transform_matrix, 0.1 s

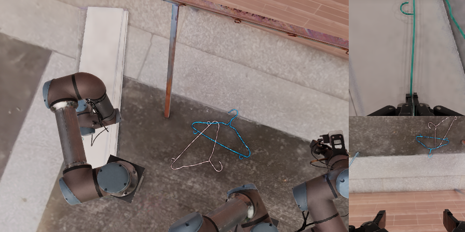R 373 -365 1038, 46 1 -89, 0 100 1, 88. L 257 671 69, 0 0 -100, 1 100 0, 4. Camera 54 78 2508, 15 6 -99, 37 -93 0
right matrix: -0.888 0.002 0.459 0.373 0.009 1.000 0.012 -0.365 -0.459 0.015 -0.888 1.038; gripper: 0.088
left matrix: -1.000 0.012 0.004 0.257 0.012 1.000 0.005 0.671 -0.004 0.005 -1.000 0.069; gripper: 0.004

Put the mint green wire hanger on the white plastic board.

left matrix: -1.000 0.013 0.000 0.255 0.013 1.000 0.002 0.669 0.000 0.002 -1.000 0.046; gripper: 0.000
